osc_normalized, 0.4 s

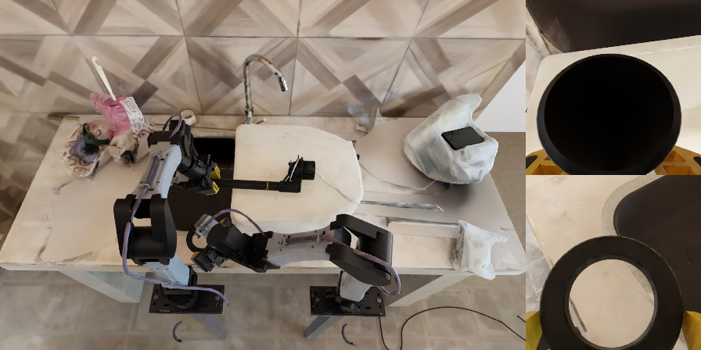R 140 173 108, 39 66 -64, 84 -54 -4, 90. L 301 159 167, 7 -48 -88, 99 -5 11, 27. Camera -184 8 979, 54 1 -84, 1 -100 0

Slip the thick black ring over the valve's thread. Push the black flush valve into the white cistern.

[-0.007, -0.146, 0.259, 0.118, 0.047, -0.037, -0.50, -0.011, 0.103, 0.063, -0.011, -0.021, 0.043, 0.74]
